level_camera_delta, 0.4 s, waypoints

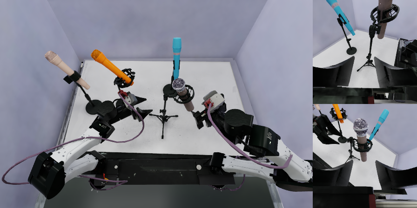R 179 586 326, -47 26 84, 81 -27 53, 74. L -43 712 407, 87 -1 49, 49 0 -87, 63. Camera 966, 0 87 50, 100 0 0

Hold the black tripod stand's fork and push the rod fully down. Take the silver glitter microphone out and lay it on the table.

R476488522512490502499 L510459494496534502501
